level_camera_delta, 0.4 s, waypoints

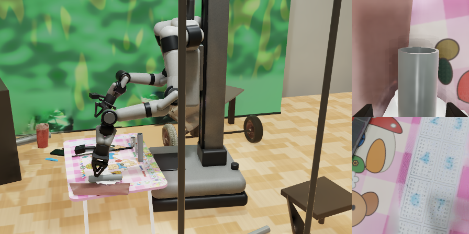R -395 721 1964, -48 82 -30, -52 0 85, 89. L -334 805 1525, -26 97 -4, -15 0 99, 43. Base. Camera 857, 0 34 94, 100 0 0

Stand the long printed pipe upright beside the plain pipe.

R500499500500501500500 L500518502501499496499
